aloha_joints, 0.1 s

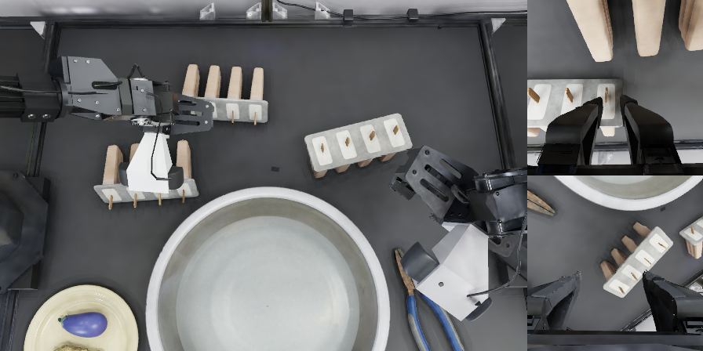R joints 12 -23 31 -17 70 -41, 0 -181 228, 23 27 -93, 50 79 36, 62. L joints 21 6 33 23 43 101, 188 154 63, 31 -5 -95, 9 100 -2, 17. Camera -149 3 795, 30 1 -95, 0 -100 -1
[0.370, 0.110, 0.577, 0.409, 0.753, 1.761, 0.27, 0.216, -0.404, 0.535, -0.304, 1.230, -0.717, 0.99]

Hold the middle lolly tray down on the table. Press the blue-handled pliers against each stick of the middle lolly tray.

[0.461, 0.060, 0.516, 0.183, 0.802, 1.870, 0.00, 0.351, -0.389, 0.554, -0.362, 1.269, -0.689, 1.00]
